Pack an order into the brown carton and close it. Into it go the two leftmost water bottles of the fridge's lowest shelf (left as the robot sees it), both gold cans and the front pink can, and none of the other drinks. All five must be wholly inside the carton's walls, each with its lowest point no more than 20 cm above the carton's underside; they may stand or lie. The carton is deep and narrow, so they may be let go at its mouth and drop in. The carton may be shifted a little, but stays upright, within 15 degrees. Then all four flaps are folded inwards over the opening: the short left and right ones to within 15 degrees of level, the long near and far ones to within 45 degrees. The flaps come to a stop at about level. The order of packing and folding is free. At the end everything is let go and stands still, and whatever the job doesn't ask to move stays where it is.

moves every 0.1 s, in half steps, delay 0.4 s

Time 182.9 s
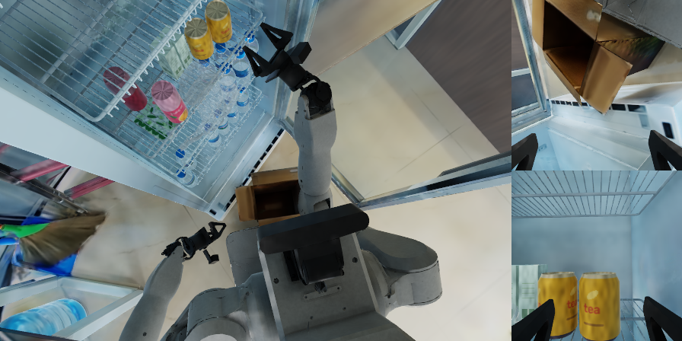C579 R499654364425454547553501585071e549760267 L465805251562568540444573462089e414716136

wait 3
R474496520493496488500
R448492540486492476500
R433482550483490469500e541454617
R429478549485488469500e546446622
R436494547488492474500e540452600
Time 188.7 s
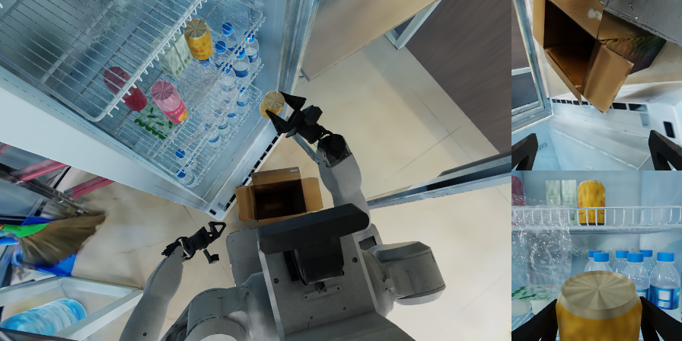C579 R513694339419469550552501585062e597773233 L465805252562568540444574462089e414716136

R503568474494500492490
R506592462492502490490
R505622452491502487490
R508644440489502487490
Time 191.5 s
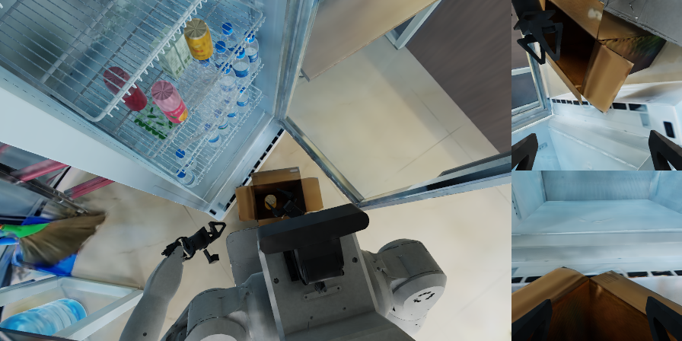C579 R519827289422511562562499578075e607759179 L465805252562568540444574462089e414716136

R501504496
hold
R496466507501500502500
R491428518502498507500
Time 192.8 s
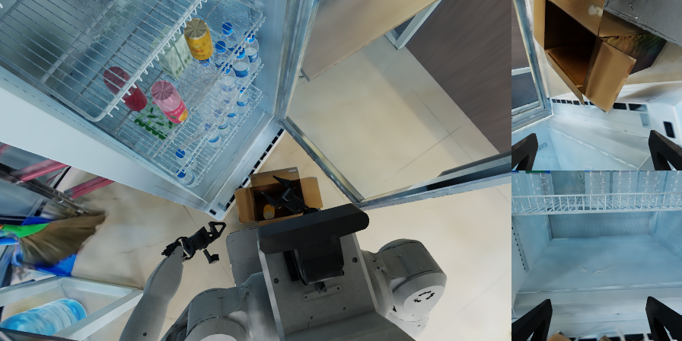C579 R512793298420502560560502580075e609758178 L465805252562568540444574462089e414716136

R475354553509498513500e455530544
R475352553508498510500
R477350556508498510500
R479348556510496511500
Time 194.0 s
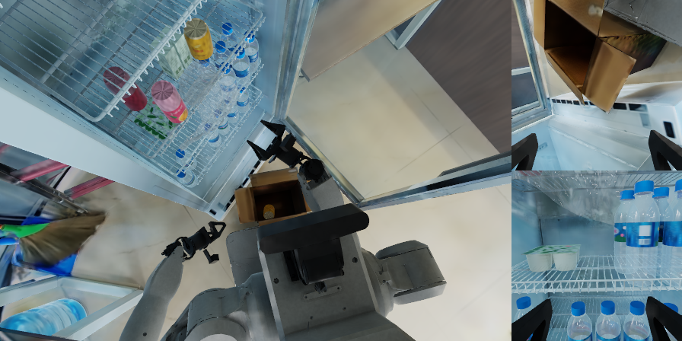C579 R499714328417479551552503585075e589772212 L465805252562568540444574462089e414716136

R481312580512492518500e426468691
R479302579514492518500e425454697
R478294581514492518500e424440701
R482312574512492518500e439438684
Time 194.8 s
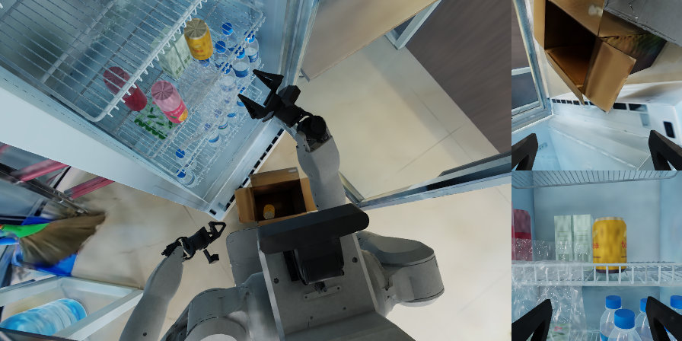C579 R494671345418461542545502589075e571770254 L465805252562568540444574462089e414716136

R499486504
hold
hold
hold
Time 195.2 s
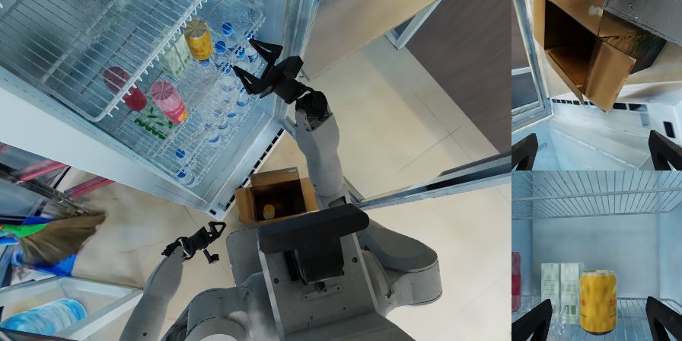C579 R492652352420455539543500590075e566764271 L465805252562568540444574462089e414716136

hold
R468498518495496488500
R436498537490492477500
R414490550489488470500
R409482548490486466500e502426618
R419488540493490473500e508432602
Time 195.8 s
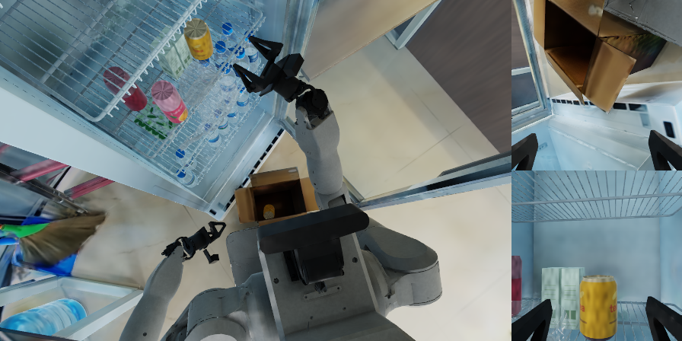C579 R492653353419456538542501591075e565762274 L465805252562568540444574462089e414716136

R428494539494494476500e509440583
R441500534496496482500
R451498522497496487500
R468502512498496493470
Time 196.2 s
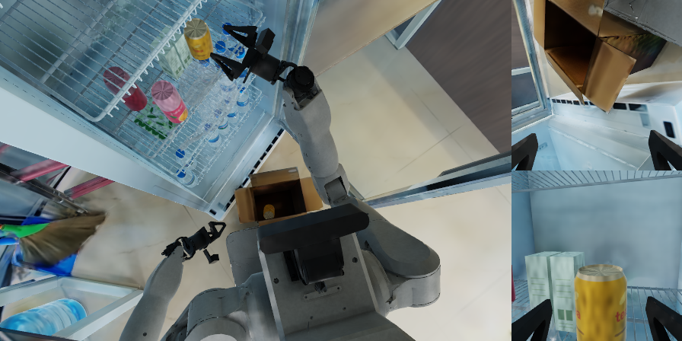C579 R475653361409475534535502594075e562753288 L465805252562568540444574462089e414716136

R484498504499498496470e519484524
R498496501500500500483e527488522
R502494501502500499485
R513474499505500505485
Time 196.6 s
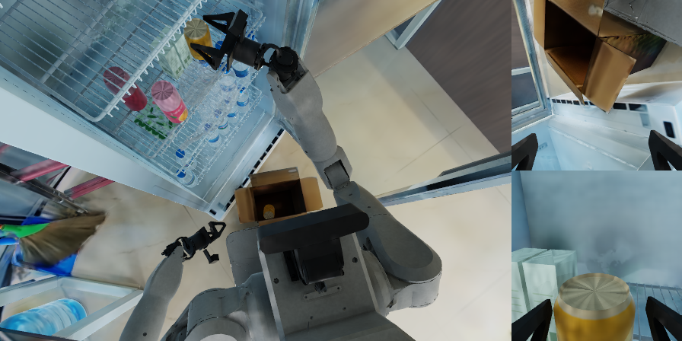C579 R464654366406487532532501595069e563745299 L465805252562568540444574462089e414716136

R516454494505500512485
R520436493508502517490
R522426487509502521490e504486516
R511444482507498514490e507488514
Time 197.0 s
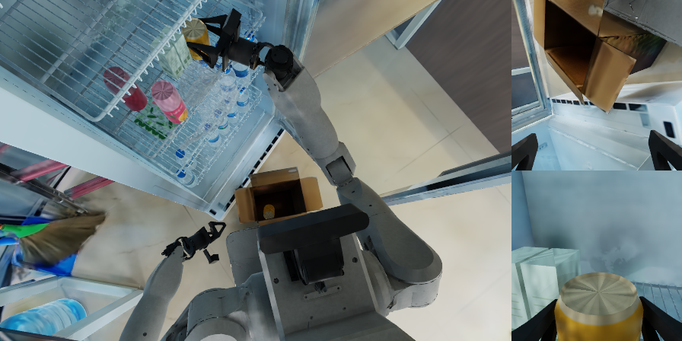C579 R462654366405489530530502595062e565743301 L465805252562568540444574462089e414716136

R507468489505498505490
R505488497
R506488502
R506488502
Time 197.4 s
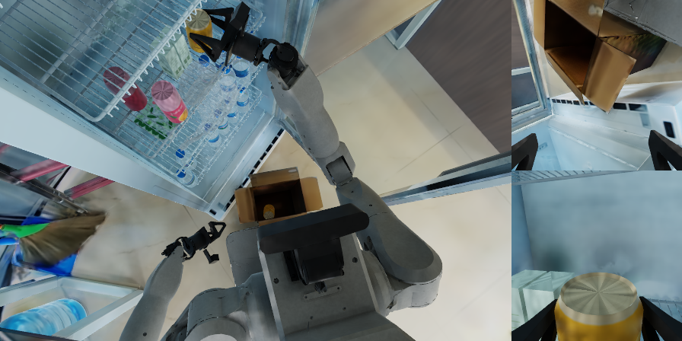C579 R465647366407480531531503595062e564743302 L465805252562568540444574462089e414716136

R506488500
R504488499
R502490499
R502494499
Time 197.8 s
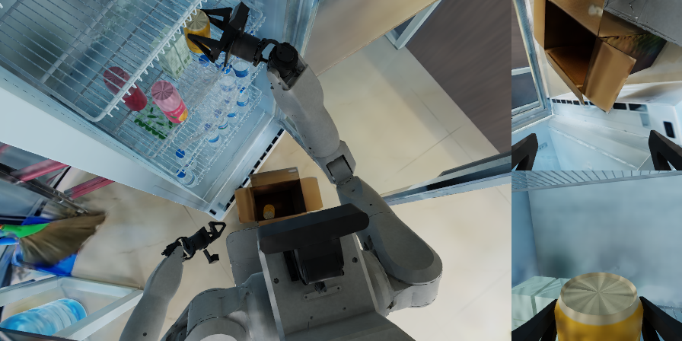C579 R465645365407480530530503595062e564742303 L465805252562568540444574462089e414716136

hold
hold
hold
hold
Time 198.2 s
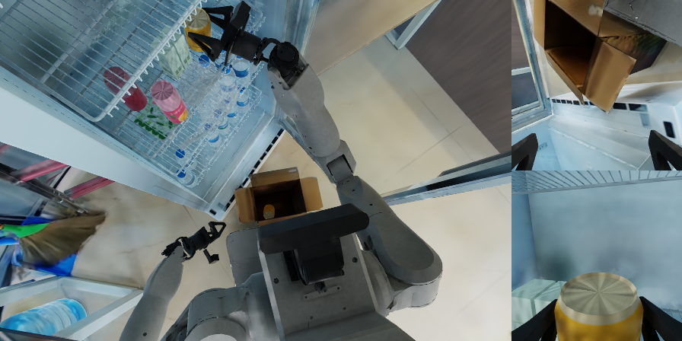C579 R465644365407479531531502595062e565742303 L465805252562568540444574462089e414716136

hold
R531500485504500507490
R561498473506500516490
R593502461508500523490
R603514457506500524490
R605518449508498525490
R603514449508498525490
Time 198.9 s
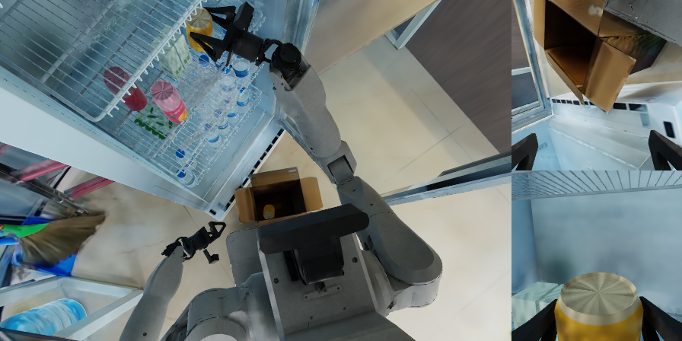C579 R469642363408474530531501595062e566743301 L465805252562568540444574462089e414716136

R585538452504500516490
R550540468500500506490
R540558467499498504490
R529542475
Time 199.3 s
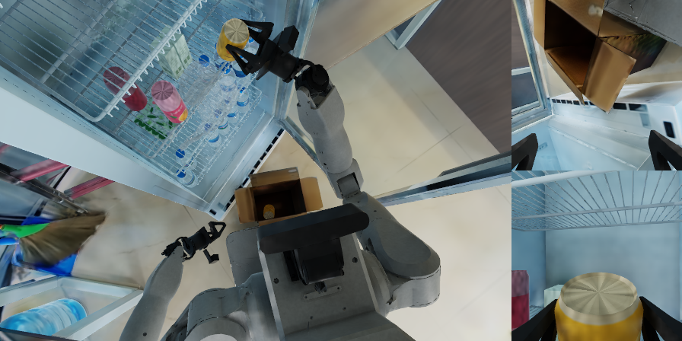C579 R490642355415456528531501595062e575754290 L465805252562568540444574462089e414716136

R529566468499500498490
R513568481496502493490e527528439
R515582475496504493490e533532422
R511572482495502495490
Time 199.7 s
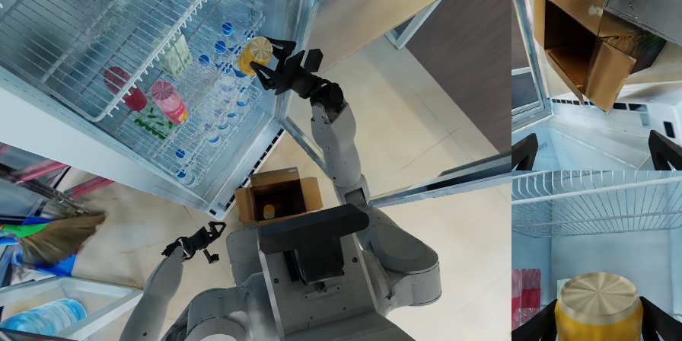C579 R502648349418449528532501595062e583762279 L465805252562568540444574462089e414716136

R514582473496500493490
R511572480496502493490
R519582476496504493490
R512572478496502493490
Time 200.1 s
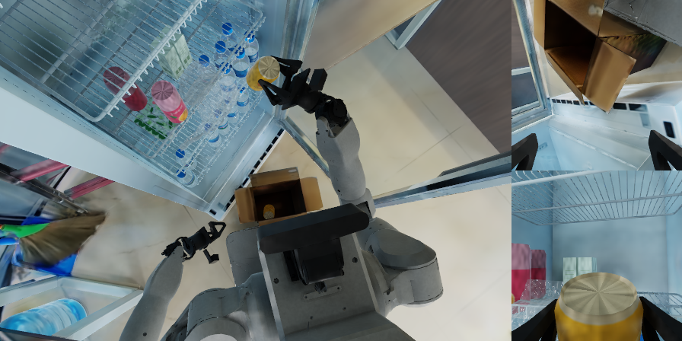C579 R506660344418452530534501594062e589767267 L465805252562568540444574462089e414716136

R516582471496500493490
R512570478496502493490e526508432
R517582474494502492490e530508419
R512570478493502494490
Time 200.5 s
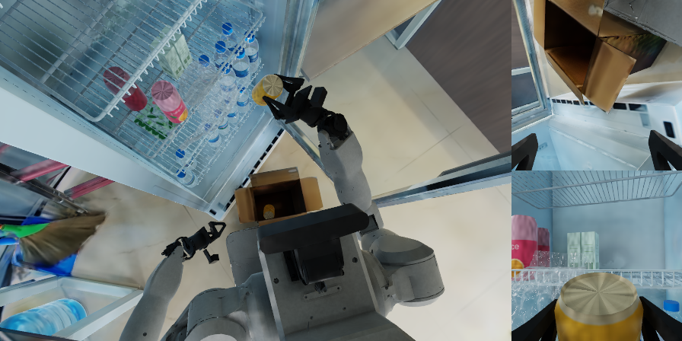C579 R509673340417456533536501593062e597771254 L465805252562568540444574462089e414716136

R516580471495502495490
R511566476496500493490
R516584469496500491490
R512568476496502493490
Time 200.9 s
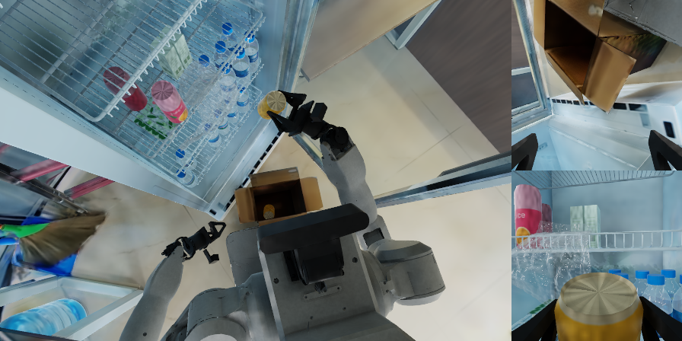C579 R513687336415460535538502593062e603772241 L465805252562568540444574462089e414716136

R516586471494502492490
R509570475493500494490
R515588469494502492490e524486424
R511568476496502493490
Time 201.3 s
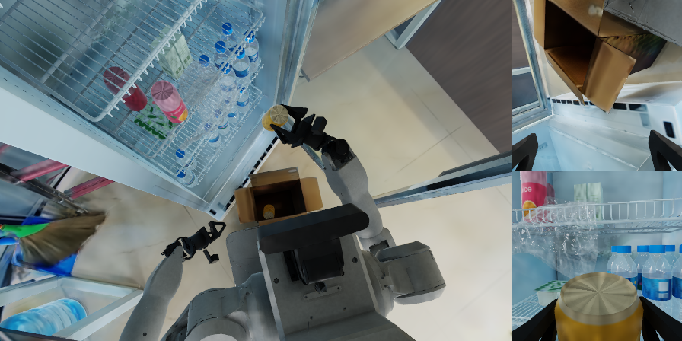C579 R516700332414464537539501592062e609772229 L465805252562568540444574462089e414716136

R517590467494502492490
R509568473495500495490
R516590465494502492490
R520616456494504490490
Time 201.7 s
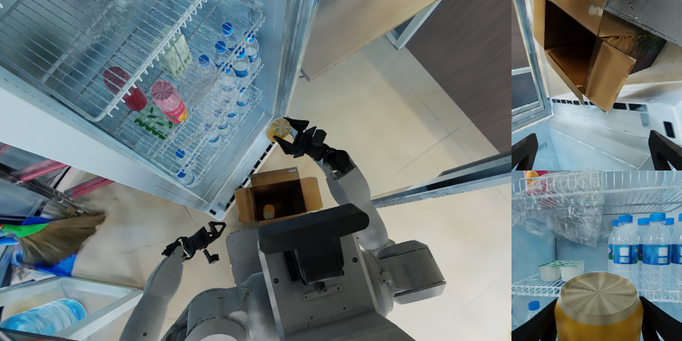C579 R519713327414468540542502591062e614769217 L465805252562568540444574462089e414716136

R525640447491504487490
R522656440487504486490
R524650442489504487490e506464415
R522638442490504489490e498468423
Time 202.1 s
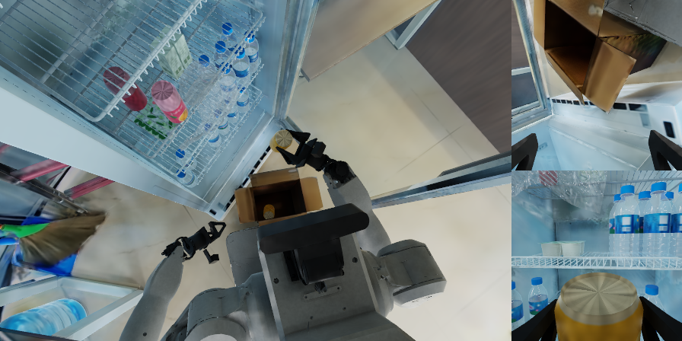C579 R522727322414472542544501590062e619766205 L465805252562568540444574462089e414716136

R520638441490506489490
R520638441490508489490
R520638441490506489490
R518638439490506489490
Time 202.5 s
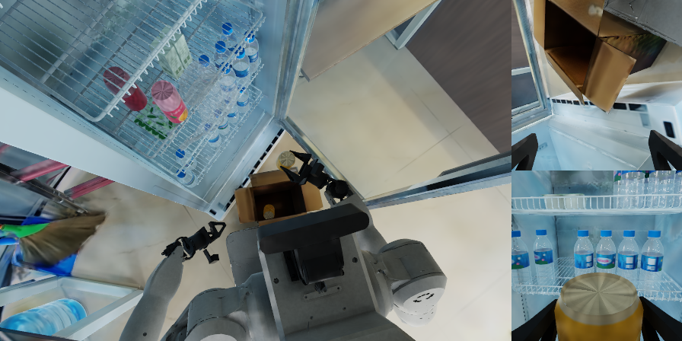C579 R527756312413483546547501588062e623759189 L465805252562568540444574462089e414716136

R518638439490506489490
R517638444490508491490
R514640448490506489490
R508640463493504494490
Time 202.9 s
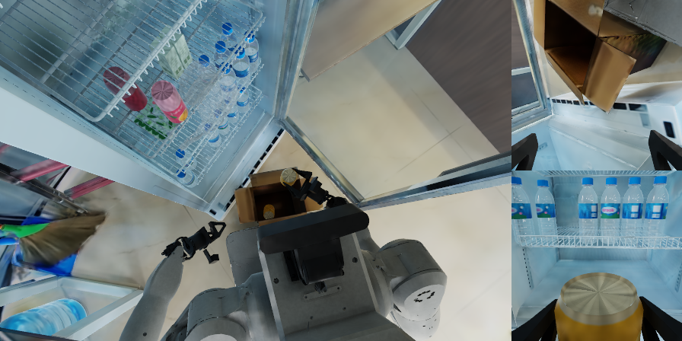C579 R532782302414492551551500586062e622755179 L465805252562568540444574462089e414716136

R505636472
R498608491
R494578500
R491534502500500500515
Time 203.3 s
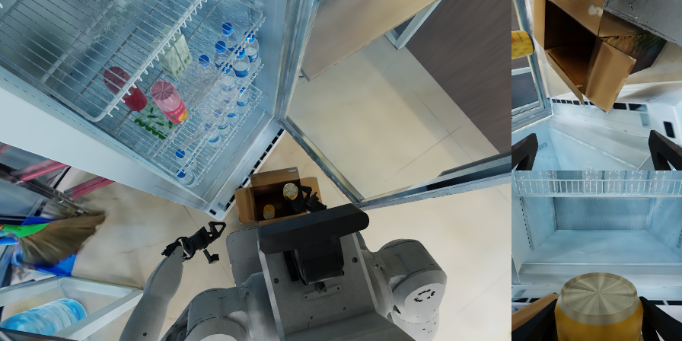C579 R537809291416500555555500584062e619754176 L465805252562568540444574462089e414716136

R490510499500500500515
R491498495499500502513
R494508490
R496508491
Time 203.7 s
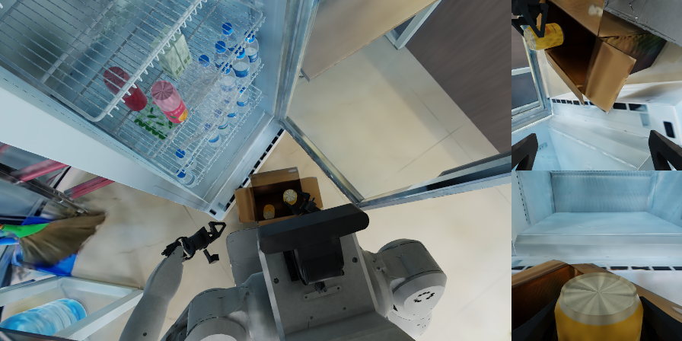C579 R538828290417501556556500583062e614758181 L465805252562568540444574462089e414716136

R496508491
R496508493
R497506495
R499502498
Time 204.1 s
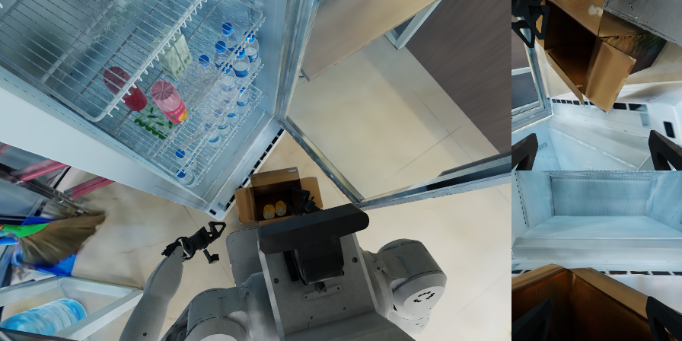C579 R537827291417499556556499583075e613759181 L465805252562568540444574462089e414716136

hold
hold
hold
R491466504502496501496
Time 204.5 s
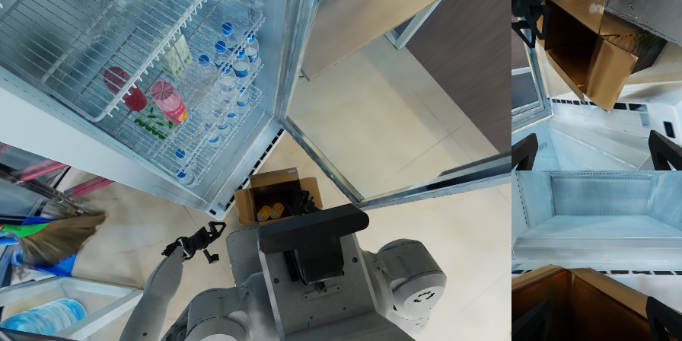C579 R536827290417499556556500583075e613759181 L465805252562568540444574462089e414716136

R483434508501494502500
R470392519504492507500
R468376529504490509500
R461370537504488509500
R458370543506488508500
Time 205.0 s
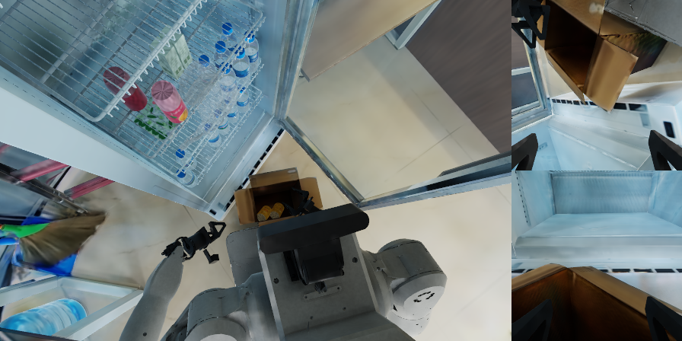C579 R535825290416500555555501584073e614758181 L465805252562568540444574462089e414716136

R454374548506488508500
R453370554506490510500
R453370554506490510500
R453370552506488510500
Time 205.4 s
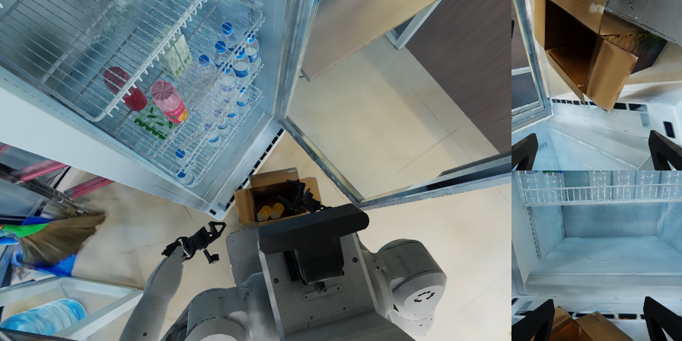C579 R528802296413495549549503587071e617757181 L465805252562568540444574462089e414716136

R452370549506488508500
R454368548506490508500e472530559
R454364542508490510500e466530559
R453362535506490510500
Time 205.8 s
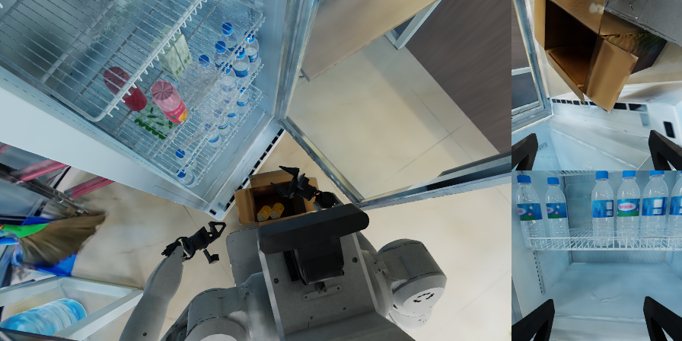C579 R518778305410488543542504590071e616761188 L465805252562568540444574462089e414716136

R451360528506492510500
R454356525506492510500
R453358521506492510500
R454356519506492510500
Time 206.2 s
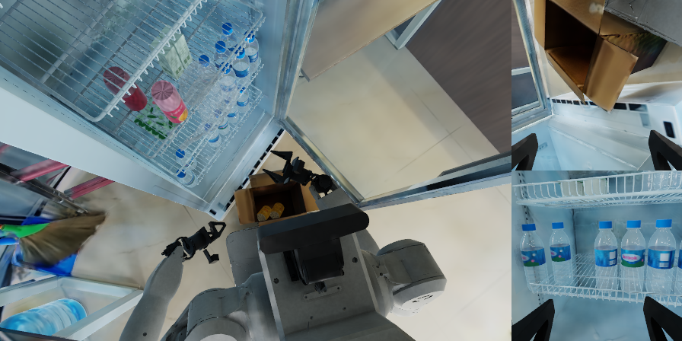C579 R509754313408483535535504594071e612766199 L465805252562568540444574462089e414716136

R457354515507494514500
R458352511508494517500e417516571
R457354505508494517500
R458352503507494514500
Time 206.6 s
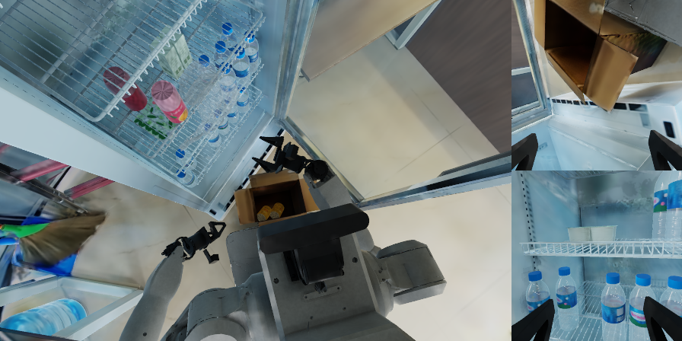C579 R500728317407478529529504596071e604771212 L465805252562568540444574462089e414716136

R459352499507494514500
R461352500507494514500
R460352496507494514500
R461350492507494514500
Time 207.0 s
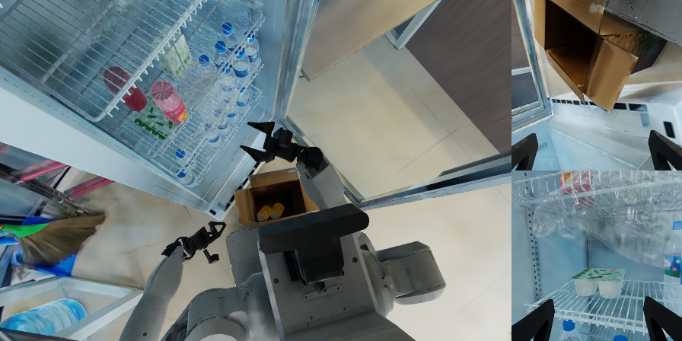C579 R491702319408469524524503597071e589774226 L465805252562568540444574462089e414716136

R466358489507496514500e430472599
R468368489507496514500e444468601
R474400489506496508500
R483424495505498505500
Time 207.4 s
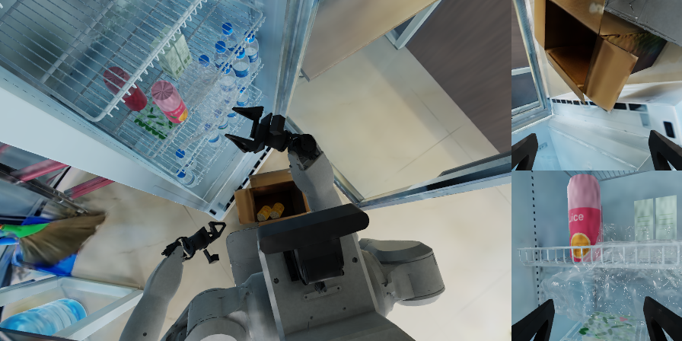C579 R483675319410461519519502598071e573772242 L465805252562568540444574462089e414716136

R492458498e492486539
R496486501e510496523
hold
R501504502
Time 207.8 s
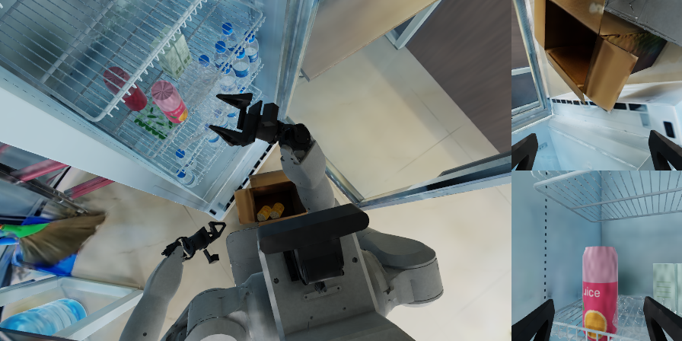C579 R477652316413454514516499599071e562767258 L465805252562568540444574462089e414716136

hold
hold
hold
R468504510498500491500
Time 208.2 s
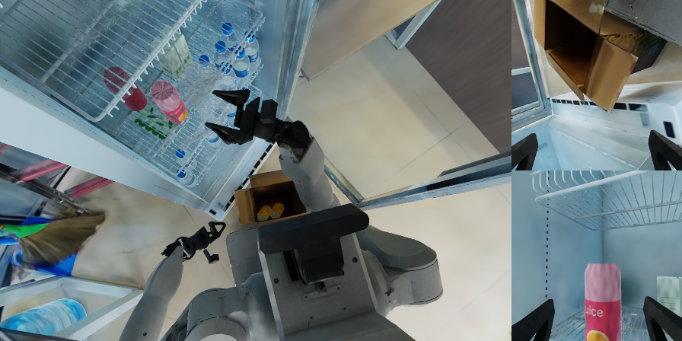C579 R476648315413452514516500599071e560766262 L465805252562568540444574462089e414716136

R437508518496502482500
R417506525495504478500e490468576
R416496519497502479500e492460585
R426494515501500482500
R437494518499502487500
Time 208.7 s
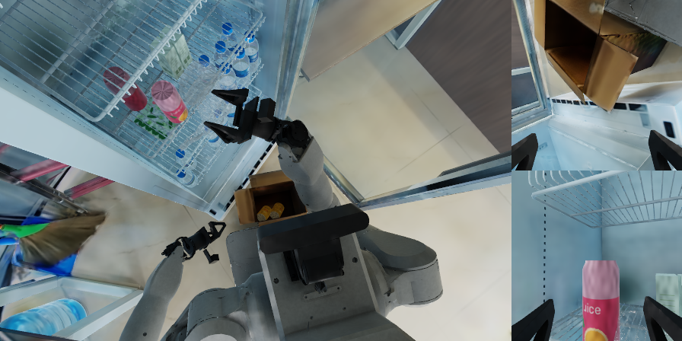C579 R473650317412456515516501599071e560765264 L465805252562568540444574462089e414716136

R444496516498504491500e493470550
R445496506498502493500e501470552
R468496498502498494467
R494492509502502499467
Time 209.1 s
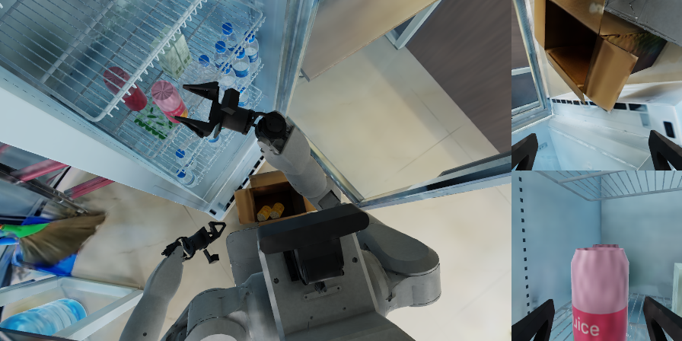C579 R457651321407469517517500598071e557758277 L465805252562568540444574462089e414716136

R500496506502502501481e523490529
R499498502500500500485e531488533
R502476501503500503485
R502452501504500509485
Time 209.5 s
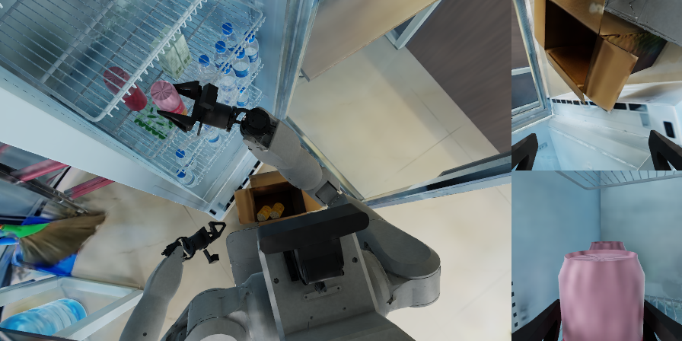C579 R448651322405473517518501598057e556754284 L465805252562568540444574462089e414716136

R499436496503500513490
R500422492504500518490e488466538
R503438488505500514490e499472535
R504468493505498505490
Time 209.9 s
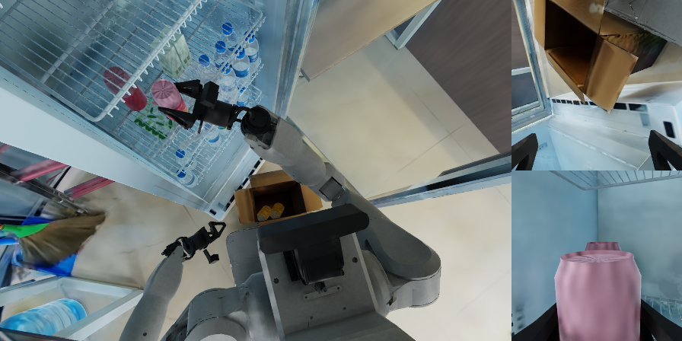C579 R448650323405473518519501598054e559752288 L465805252562568540444574462089e414716136

R506490502
R503496503
R502494499
R503490497
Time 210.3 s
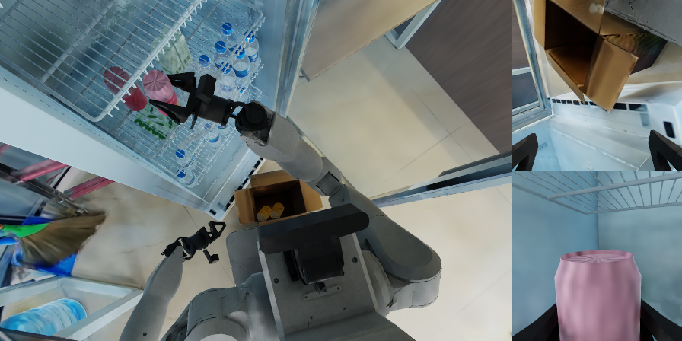C579 R447641322407466517518501598054e556749292 L465805252562568540444574462089e414716136

R503490497
R503492497
R501496498
hold
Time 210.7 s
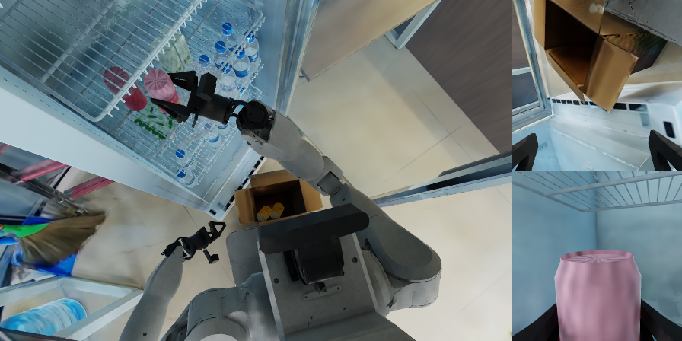C579 R448642323407467518519500598054e557748292 L465805252562568540444574462089e414716136

hold
hold
hold
R535500493500500508490
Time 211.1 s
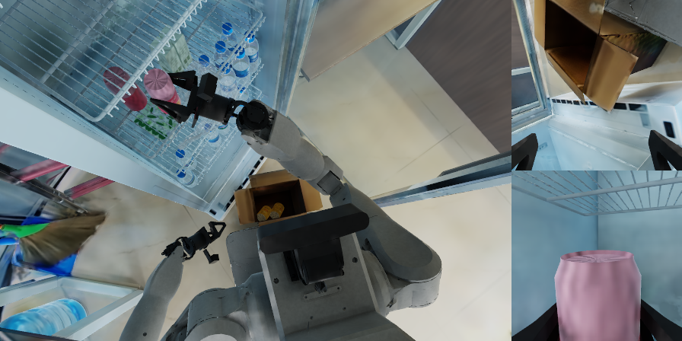C579 R448640323408466517518500598054e557749292 L465805252562568540444574462089e414716136

R569498483502500517490
R604500476503502526490
R612512476502502525490
R600540475501502519490
R558540482500502508490
R549556488499502504490
R536536491
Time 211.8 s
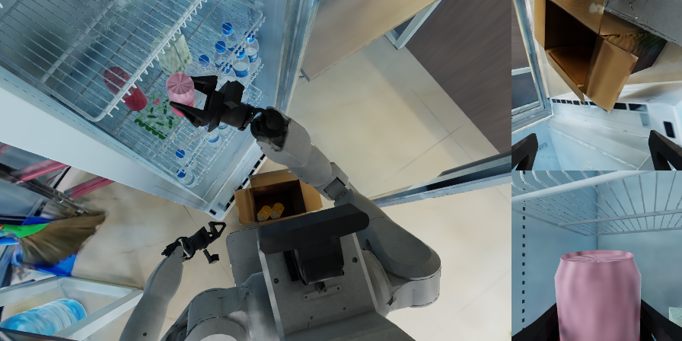C579 R462638319413453517519501598054e564754287 L465805252562568540444574462089e414716136

R529572491497506497490
R506572500496506491490
R506598500495508488490
R502572499496506491490
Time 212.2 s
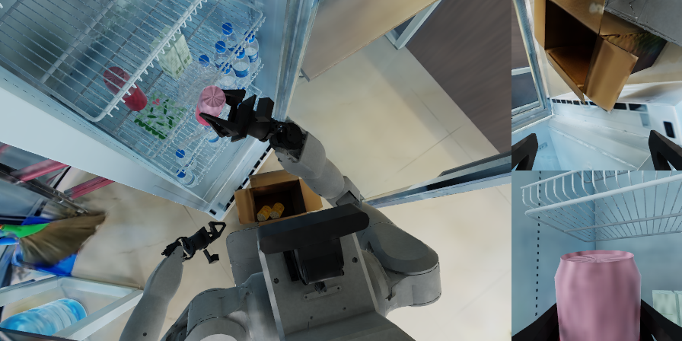C579 R475644316418446518521502598054e576762277 L465805252562568540444574462089e414716136

R509592498494508490490e548524430
R506568500496504493490e529518446
R509598496494508490490
R510630494493510488490
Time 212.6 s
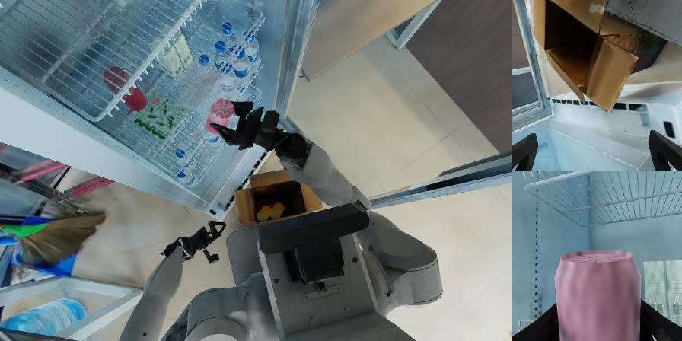C579 R478658316416450523525502597054e586767268 L465805252562568540444574462089e414716136

R514654495492512483490
R516668496489512480490
R520662493489512480490e568502392
R527652484490512483490e562498390
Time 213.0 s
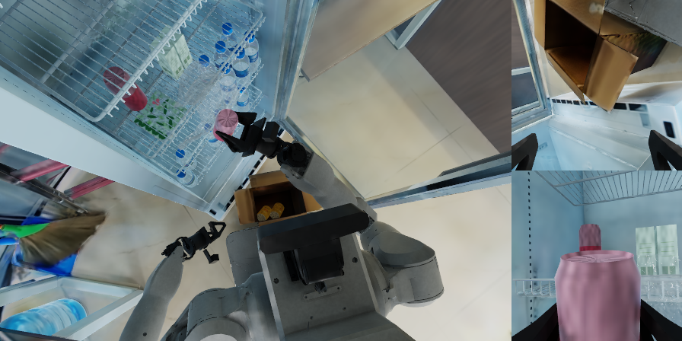C579 R480673316416454528530503595054e594770256 L465805252562568540444574462089e414716136

R532652482490514485490
R536658472490510483490
R541662472491508481490
R546654469492506483490e562472413
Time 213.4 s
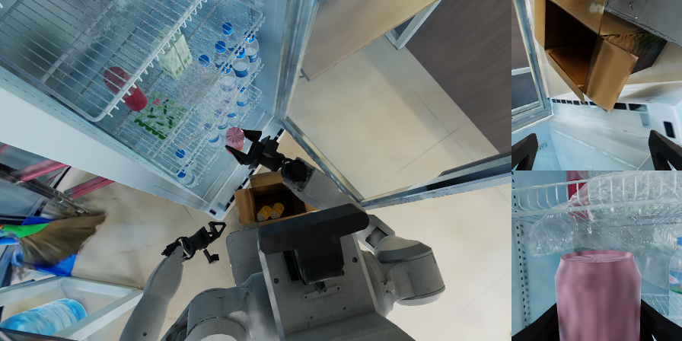C579 R483702315414466538539504592054e610771239 L465805252562568540444574462089e414716136

R548644467491506485490e551472416
R550640461491504485490
R552642454490502485490
R558640453492502483490
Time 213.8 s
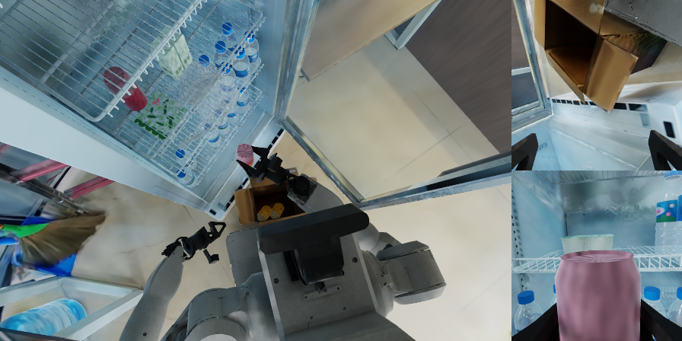C579 R491731311414477546546504589054e622768222 L465805252562568540444574462089e414716136

R562638454492504483490
R562634454491504485490e533466438
R562634452491504485490e524468440
R561634450491504485490
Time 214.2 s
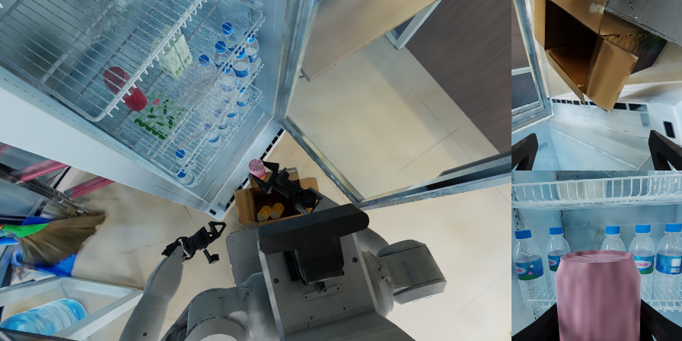C579 R500757305414487550550504587054e631762209 L465805252562568540444574462089e414716136

R558632445491504485490
R552634452493502486490
R548638459493504486490
R534640474494502492490e471512486
